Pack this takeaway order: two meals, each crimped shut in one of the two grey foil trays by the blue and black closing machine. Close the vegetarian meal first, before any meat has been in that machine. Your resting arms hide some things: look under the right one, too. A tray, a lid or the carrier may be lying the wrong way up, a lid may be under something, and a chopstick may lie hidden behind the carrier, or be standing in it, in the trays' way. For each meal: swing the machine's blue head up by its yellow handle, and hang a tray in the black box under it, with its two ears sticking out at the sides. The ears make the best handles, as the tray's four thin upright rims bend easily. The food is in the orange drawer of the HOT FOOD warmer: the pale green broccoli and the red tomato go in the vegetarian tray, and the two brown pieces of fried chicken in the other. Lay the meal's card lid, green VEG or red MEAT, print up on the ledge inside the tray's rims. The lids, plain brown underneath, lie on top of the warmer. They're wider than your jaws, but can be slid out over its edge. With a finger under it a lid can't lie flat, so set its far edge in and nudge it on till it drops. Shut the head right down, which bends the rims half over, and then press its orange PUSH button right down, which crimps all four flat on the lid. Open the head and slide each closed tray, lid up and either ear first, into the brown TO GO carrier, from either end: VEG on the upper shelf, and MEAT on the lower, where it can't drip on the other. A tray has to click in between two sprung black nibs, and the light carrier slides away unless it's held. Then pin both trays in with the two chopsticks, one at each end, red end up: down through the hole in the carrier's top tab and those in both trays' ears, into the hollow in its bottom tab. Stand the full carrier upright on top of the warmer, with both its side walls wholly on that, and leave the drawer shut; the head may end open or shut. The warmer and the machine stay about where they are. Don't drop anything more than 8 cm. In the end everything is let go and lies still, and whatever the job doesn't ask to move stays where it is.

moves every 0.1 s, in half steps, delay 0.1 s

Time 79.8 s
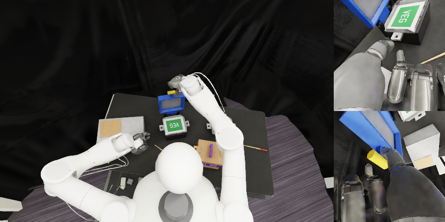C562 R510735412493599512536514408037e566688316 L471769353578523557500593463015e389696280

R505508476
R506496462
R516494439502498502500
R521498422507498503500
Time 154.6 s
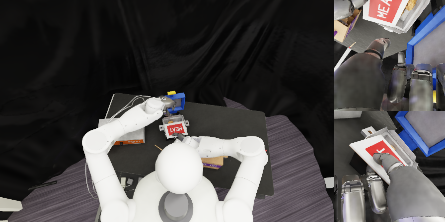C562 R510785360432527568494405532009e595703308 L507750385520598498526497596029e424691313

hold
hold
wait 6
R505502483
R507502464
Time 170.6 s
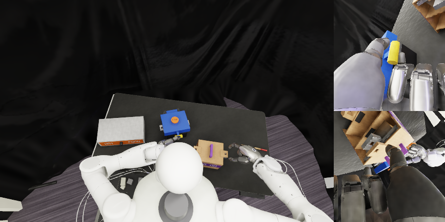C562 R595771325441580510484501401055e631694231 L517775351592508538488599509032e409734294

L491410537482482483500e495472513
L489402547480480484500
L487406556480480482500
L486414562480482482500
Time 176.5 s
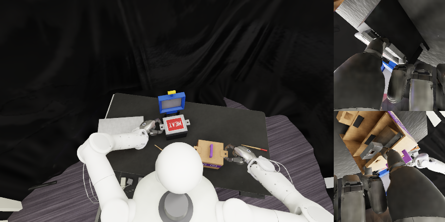C562 R590778325441580510484501401037e632695237 L489788376563577512481501598037e418698311

L497426496502504502490
L496428489502506502490
L492446469505508505490
L488462451508510507490
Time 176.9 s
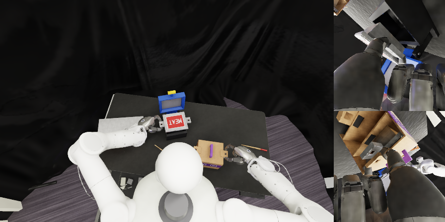C562 R590778325441580510484501401037e632695237 L488774373562577511484499599037e414687307

L486486423510514510490
L483502401515518511490
L489516406510520508490e475494477
L495526415506518507490e476510485
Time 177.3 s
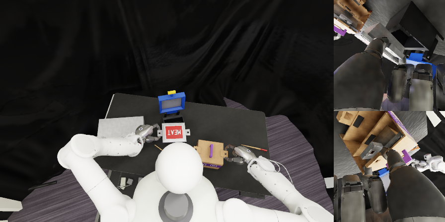C562 R590778325441580510484501401037e632695237 L485772355558581510497491599037e410680302

L501546436500516502490
L506556458495516497490
L517572474488514492490
L526582486485512489490e502586518
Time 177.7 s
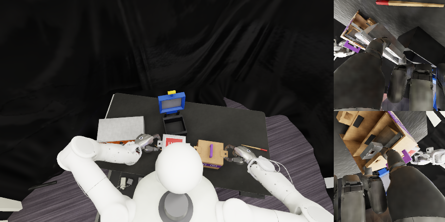C562 R590778325441580510484501401037e632695237 L486783343558581501509492599037e408687302

L539568490486510491490e510578518
L547552492491508494490
L550528494495506495490
L545512493497504496490
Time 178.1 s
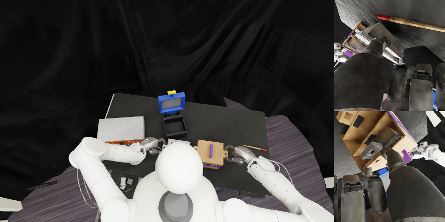C562 R590778325441580510484501401037e632695237 L494796342563577491515500599037e411700307

L526502497
L506500499
hold
hold
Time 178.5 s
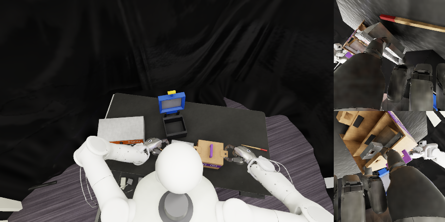C562 R590778325441580510484501401037e632695237 L499797341563577489517500599037e415703309

L514500497
L527500490499498496490
L531500492
L527500494
L528498496
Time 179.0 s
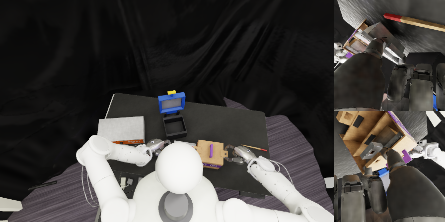C562 R590778325441580510484501401037e632695237 L503797339564576489516500599037e417704310

L530496496e502514500
L538498494e507520503
L543502493
L556502492
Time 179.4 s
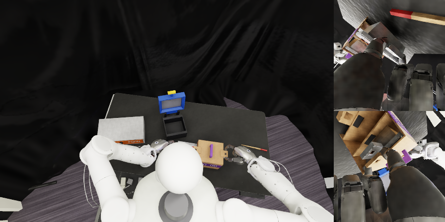C562 R590778325441580510484501401037e632695237 L510797338565576490515501599037e420707311

L563502489
L567502488
L567502488e535528509
L565502488e532530506
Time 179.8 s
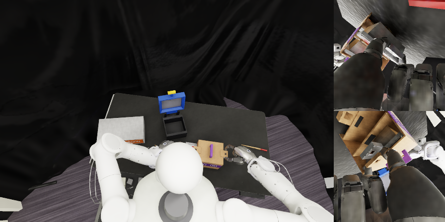C562 R590778325441580510484501401037e632695237 L524797336565576490516500599037e429710315

L565502488
L561502487
L555502489
L540502494
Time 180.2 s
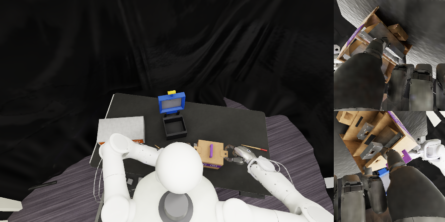C562 R590778325441580510484501401037e632695237 L537798334565576490516500599037e437714317

L525502495
L512502498
hold
hold
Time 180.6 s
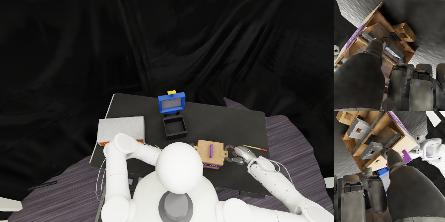C562 R590778325441580510484501401037e632695237 L541798333565575490516500599037e441715317

hold
L500500500500500502520
L500500500500500502520
L500500500500500500517
hold
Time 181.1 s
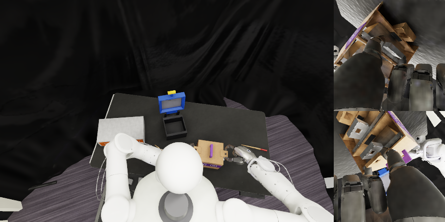C562 R590778325441580510484501401037e632695237 L541798333564576490516500599050e441715317

hold
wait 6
L486484501
L472468504
L459458509501502504471
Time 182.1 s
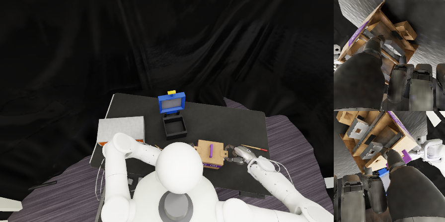C562 R590778325441580510484501401037e632695237 L540795333565576489516500599051e439713317

L451452508504506507471
R498498509500498500490 L442468504508516517488
R495494515 L439486501509524525500
R492494530500492500490 L436512495514530536500
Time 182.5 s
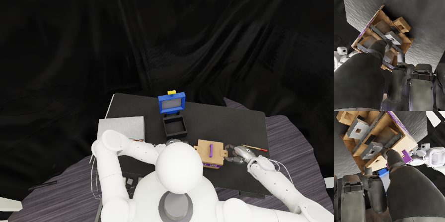C562 R590778326441580510485501401037e632695238 L529788334556582487525499597022e432701316

R489498545500488500490 L434530487520534545500
R484498548500488502490 L438532484522532548500
R485498546500488502490 L440530486525528550500e566432505
R485498546500488500490 L453542489521524543500e575458507
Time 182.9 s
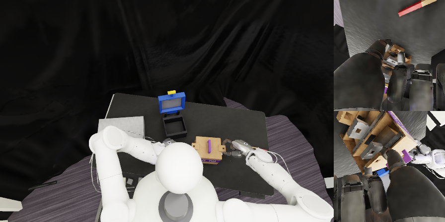C562 R588778336440580504494501400037e632696249 L513795331518598492549498587022e438689317

R485496548500488500490 L465554491518520535500
R485498548500488502490 L480554494511512522500
R485498546500488502490 L491550498504508511500
R487500537500490500490 L496528499501504506500
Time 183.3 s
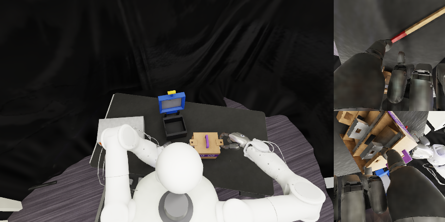C562 R586778345440580500501501400037e631697259 L509804330501600499558500582022e448687318

R490504529500494500490 L500506498
R495502513
Le492504500
Le492504500
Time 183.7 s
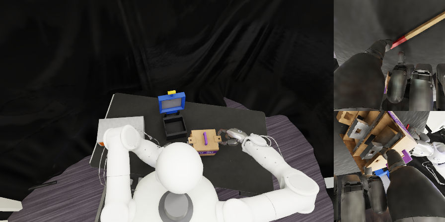C562 R584778350440580498505501400037e629698265 L509806330500600500559500581022e450689319

hold
hold
hold
L500504500
L500506500
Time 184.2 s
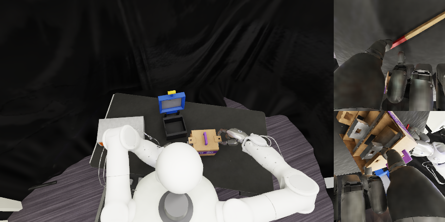C562 R584778350440580498505501400037e629698265 L509807330499600500559501581022e449689319

L500506500
L500506500
L500506500
L500506500
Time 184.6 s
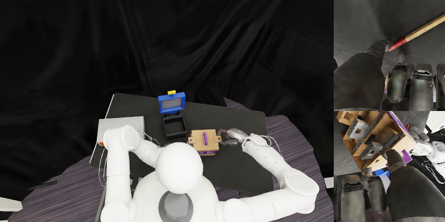C562 R584778350440580498505501400037e629698265 L509808330499600500559501581022e449691319

L500504500500498500488e488510500
L500504500500498500488e486510501
L498506500500500500495
L498506500
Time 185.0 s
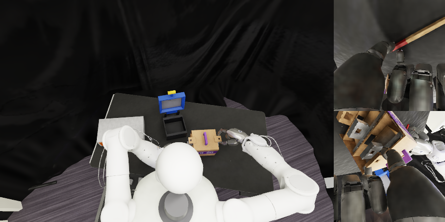C562 R584778350440580498505501400037e629698265 L509809330499600500558501581011e448692319

L500504500
hold
L500502500
hold
L500502500
L500504500
Le490510500
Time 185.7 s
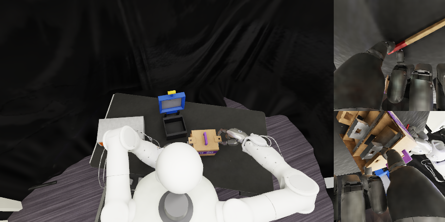C562 R584778350440580498505501400037e629698265 L508810330499600500558501581011e447693319

Le490508500
hold
hold
L500498500
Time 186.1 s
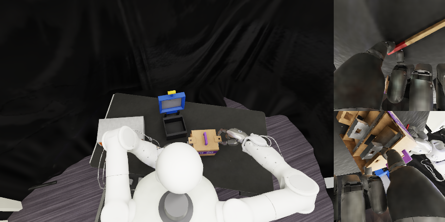C562 R584778350440580498505501400037e629698265 L508810330499600500558501581011e446694319

L498496500
hold
hold
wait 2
R500500500500500500523 L502500498500500500490
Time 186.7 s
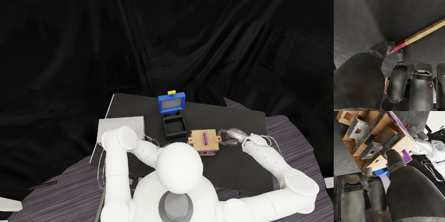C562 R584778350440580498505501400037e629698265 L508809330499600500559500581011e446694319

R500500500500500500523 L502502500500500500490
R500500500500500500518
hold
R513484501 L500490500
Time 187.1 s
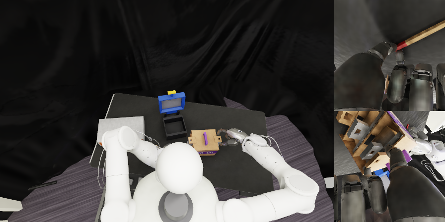C562 R584778350440580497505500400054e630698265 L508810330499600500559501581004e446693319

R525466503 L500478500
R544452503501502496469 L500462500
R557446500501504494469 L500452500
R581468497498510488489 L500458502
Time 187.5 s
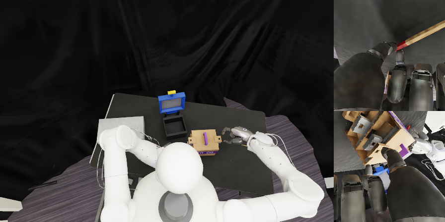C562 R591770350441581498504500400030e631696261 L508804330499600500559501581004e445689318

R601490493496516480500 L500466502
R614520490495520475500 L500482500
R624542488494520473500 L500494500
R626554486494520473500
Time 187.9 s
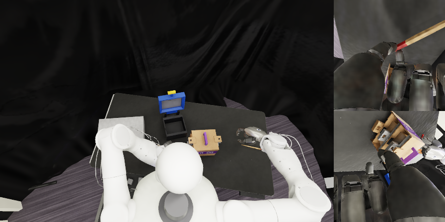C562 R613771349454589501492497400024e632695254 L508798330499600500559501581004e443684317

R626556486494522471500
R623556484494522471500 Le514492499
R622556487494522471500 Le514492499
R620560487494520471500
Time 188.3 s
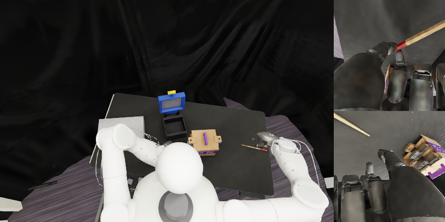C562 R644784345478597502473496404024e631697258 L508798330499600500559501581004e444683317

R618562488494520473500
R596572490495518477500
R574582493496514478500
R542570495497508486500
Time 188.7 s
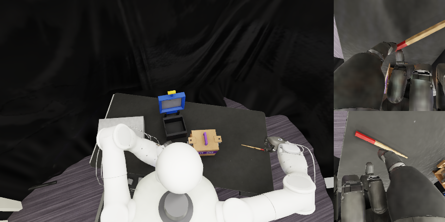C562 R664797343494600501461499408024e629701265 L508798330499600500559501581004e445683317

R514556499498506492500
R502528500
R500508500
hold
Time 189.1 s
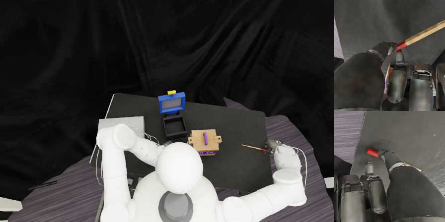C562 R668807342500600500457499410024e626708272 L508798330499600500559501581004e445683317

hold
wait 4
R500504502
R500506502
R498506500
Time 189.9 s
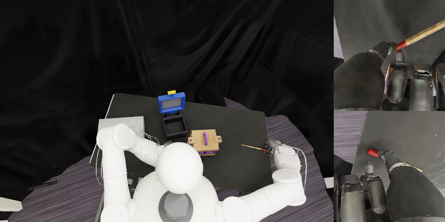C562 R668807342500600500457500410024e626708272 L508798330499600500559501581004e445683317

R498504500
R500504500500498500486
R500504500500498500486
R498504500500500500495
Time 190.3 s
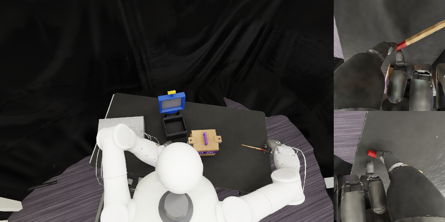C562 R668808342500600500458500409014e626709273 L508798330499600500559501581004e445683317

R498506500
R500504500
R500502500
R500502502
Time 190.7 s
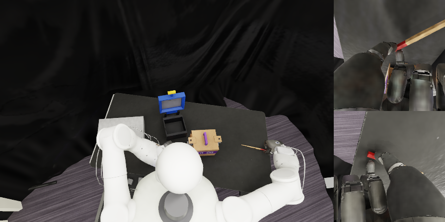C562 R668809342500600500458500409010e625710273 L508798330499600500559501581004e445683317

hold
R500502500
hold
R498502500
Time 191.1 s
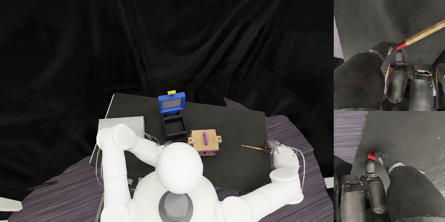C562 R668810342500600500458500409010e625710273 L508798330499600500559501581004e445683317

R498502500
R500502500
R500502500
R500502500
R500502500
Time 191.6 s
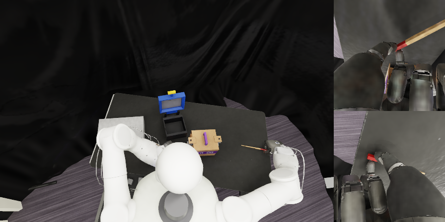C562 R668810342500600500458500409010e625710273 L508798330499600500559501581004e445683317

R498502500
R498502502
R500502502
R500502500
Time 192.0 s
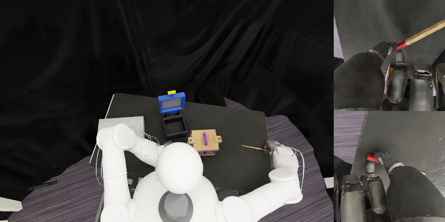C562 R668810342500600500458500409010e625711274 L508798330499600500559501581004e445683317

R500500500
hold
R500498498
hold
hold
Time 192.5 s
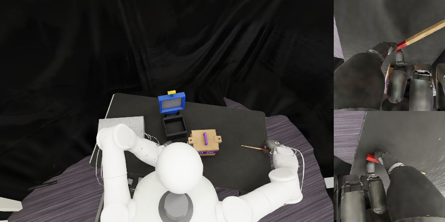C562 R667810342500600500458500409010e625711274 L508798330499600500559501581004e445683317

hold
hold
R500498500500500500489
R500498500500500500489
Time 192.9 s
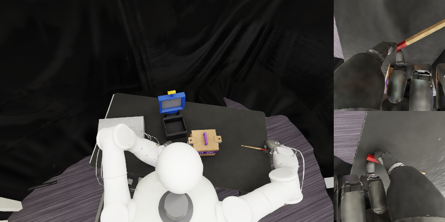C562 R667810342500600500458500409008e625711274 L508798330499600500559501581004e445683317

hold
hold
R502490500
R502478500
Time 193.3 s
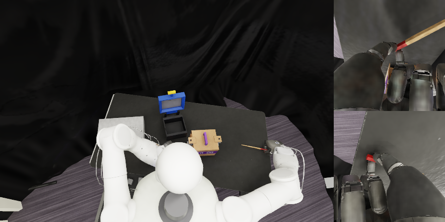C562 R668810342500600500458500409005e625710273 L508798330499600500559501581004e445683317

R502464500
R500452500
R502456500
R502464500
